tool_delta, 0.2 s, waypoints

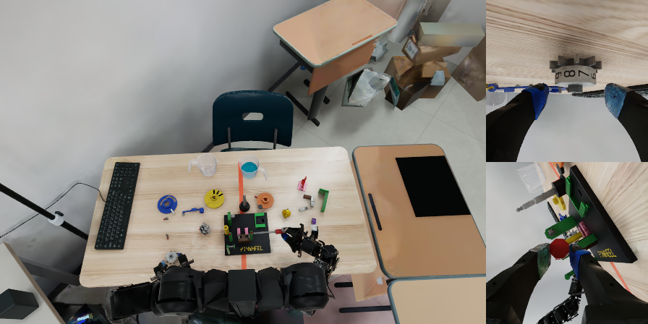R 140 1153 342, -75 35 56, 3 87 -50, 18. L -308 1212 252, -29 70 65, -91 0 -41, 57. Camera 1242, -1 87 50, 100 2 0

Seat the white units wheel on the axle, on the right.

R500500500500499499486 L501500511501502501501
